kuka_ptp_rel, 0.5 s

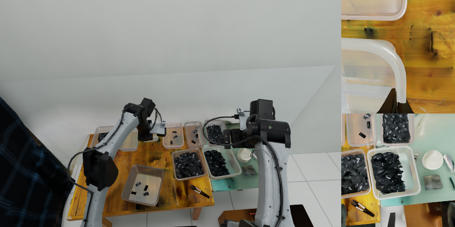R joints -14 78 99 -83 -5 -10, 281 -316 314, 48 -2 -88, -3 -100 0, 98. L joints -25 131 131 -79 1 64, 434 57 145, 15 -10 -98, -99 -2 -15, 2. Camera -88 -58 887, 68 0 -74, -4 -100 -3

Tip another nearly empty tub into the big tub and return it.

L: PTP_REL {A1 0.19, A2 -0.51, A3 -10.35, A4 8.45, A5 0.36, A6 0.00}
L: GRIP(0.0)
